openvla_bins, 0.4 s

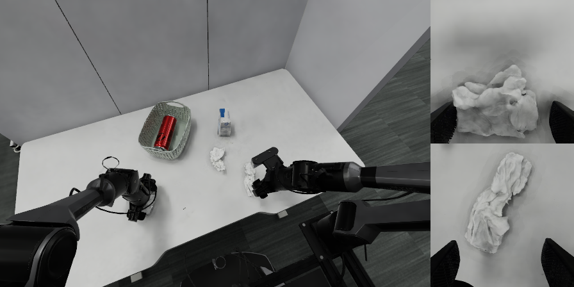R 157 121 666, -20 22 95, 84 -46 28, 67. L -230 196 698, -1 48 88, 16 -87 48, 78. Camera 717, 0 -50 -87

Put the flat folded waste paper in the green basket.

128 128 128 128 128 128 172 128 128 128 129 128 127 179
